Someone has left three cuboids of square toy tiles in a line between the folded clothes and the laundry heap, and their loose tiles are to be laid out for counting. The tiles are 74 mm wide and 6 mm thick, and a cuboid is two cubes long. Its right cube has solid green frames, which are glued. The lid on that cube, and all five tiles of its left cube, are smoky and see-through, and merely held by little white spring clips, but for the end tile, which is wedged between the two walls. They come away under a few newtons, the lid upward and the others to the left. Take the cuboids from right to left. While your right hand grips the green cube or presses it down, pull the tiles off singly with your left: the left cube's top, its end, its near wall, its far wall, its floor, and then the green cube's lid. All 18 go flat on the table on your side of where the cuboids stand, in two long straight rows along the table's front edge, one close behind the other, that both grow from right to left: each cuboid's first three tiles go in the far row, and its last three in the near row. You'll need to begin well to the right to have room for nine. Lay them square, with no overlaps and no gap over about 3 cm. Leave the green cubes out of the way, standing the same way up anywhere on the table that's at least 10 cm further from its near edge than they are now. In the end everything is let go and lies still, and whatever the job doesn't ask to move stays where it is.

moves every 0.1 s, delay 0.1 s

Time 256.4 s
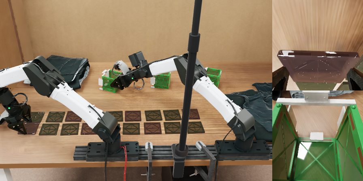C533 R471700586423552536542500591077 L382708502533594501497500600074

hold
hold
hold
hold
R499500500500500500516 L500500500500501500514
R499500500500500500516 L500500500500501500512
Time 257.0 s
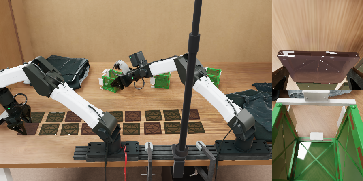C533 R471700586423552536542500591080 L382708502533594501498500600076

R500500499500500500511 L500500500500500500507
hold
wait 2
R507494495 L500492500500500501500
R515489491 L499484500500500503500
R519483489 L496470501502500507500
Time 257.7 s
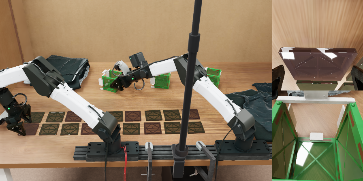C533 R472703585423553536543500590092 L382708502533594501498499600086

R516464493 L494455502503500511500
R512451496504499504500 L492444503504500514500
R511450495505499504500 L492438503505500515500
R512457493504498503500 L494440502505500514500
R512464491503498502500 L496446502504500513500
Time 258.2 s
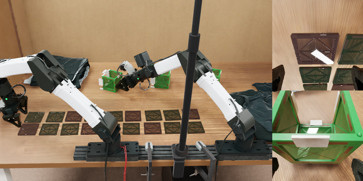C533 R479699583425555537545501590092 L379695503522598505498496600086

R513462491503498502500 L498459501503500510500
R512458491503497503500 L499469501502500507500
R510455492504497503500 L500478501502500505500
R506460493504497503500 L501482501501500504500
R506466492503497502500 L501483501501500503500
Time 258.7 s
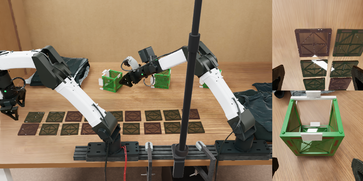C533 R484692581425554538546501589092 L378688503515599507499493600086

R506472490502496501500 L501482500501500503500
R507474491502496501500 L501484501501500504500
R506472492502496502500 L499487501501500503500
R506471492502497502500 L501494501
R506471491502497502500
